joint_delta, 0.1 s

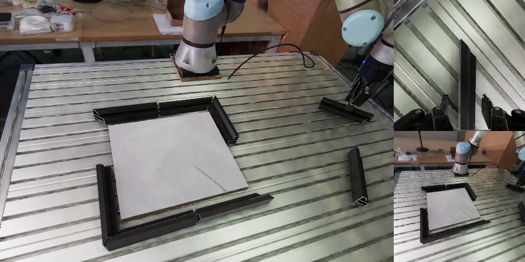R joints 128 -69 114 -135 -90 171, 328 431 42, 0 0 -100, 74 -67 0, 48. Camera 744 -295 494, -63 30 -72, 30 95 13

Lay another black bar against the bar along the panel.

R499504503493500500500
